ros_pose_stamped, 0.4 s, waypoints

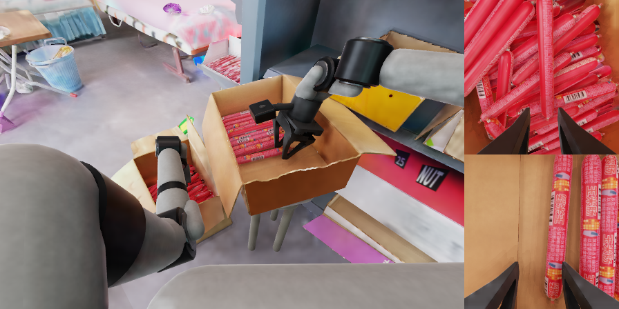R 438 -60 490, -14 26 -95, 97 24 -8, 39. L 548 244 198, 22 0 -98, 18 -98 4, 25. Base. Camera 64 58 864, 69 0 -72, -1 -100 0
right_pose: {position: {x: 0.4378, y: -0.0600, z: 0.4896}, orientation: {x: -0.612, y: -0.777, z: -0.061, w: 0.138}}
right_gripper: {position: 0.0394}
left_pose: {position: {x: 0.5477, y: 0.2436, z: 0.1980}, orientation: {x: 0.990, y: 0.092, z: 0.110, w: 0.012}}
left_gripper: {position: 0.0252}
base: {forward: 0.0000, left: 0.0000, turn_left: 0.000}

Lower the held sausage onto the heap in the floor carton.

right_pose: {position: {x: 0.4407, y: -0.0584, z: 0.4948}, orientation: {x: -0.614, y: -0.775, z: -0.057, w: 0.142}}
right_gripper: {position: 0.0403}
left_pose: {position: {x: 0.5476, y: 0.2436, z: 0.1977}, orientation: {x: 0.990, y: 0.092, z: 0.109, w: 0.012}}
left_gripper: {position: 0.0268}
